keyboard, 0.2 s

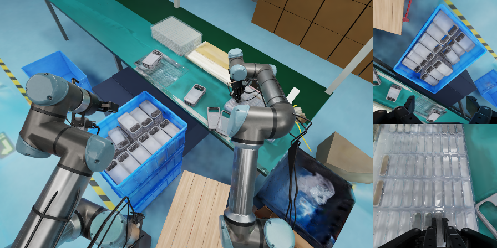R 350 983 829, 24 94 -24, -71 0 -71, 13. L -293 618 465, 4 88 48, -100 1 6, 88. Camera 1039, 2 84 55, 100 -3 0

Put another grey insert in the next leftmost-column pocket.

R> f1 z7
